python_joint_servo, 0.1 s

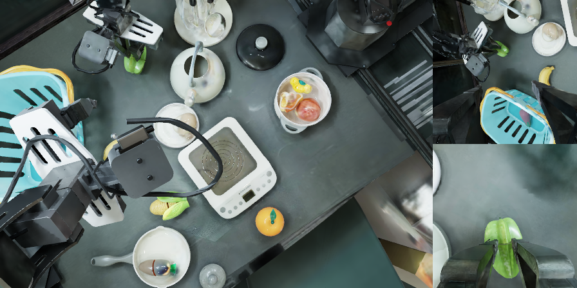R joints -33 30 -7 18 59 -70, 220 -13 44, -15 25 -96, 86 52 0, 15. L joints -14 -8 6 36 74 -3, 27 80 295, 48 -44 -76, -80 14 -58, 60. Camera -125 3 703, 11 -8 -99, -58 -82 0
right.servo_j([-0.569, 0.521, -0.124, 0.308, 1.036, -1.229])
right.gripper.move(0.015)
left.servo_j([-0.253, -0.140, 0.107, 0.627, 1.291, -0.045])
left.gripper.move(0.060)

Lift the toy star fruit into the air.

right.servo_j([-0.567, 0.553, -0.101, 0.293, 1.036, -1.231])
right.gripper.move(0.000)
left.servo_j([-0.275, -0.118, 0.054, 0.666, 1.308, -0.060])
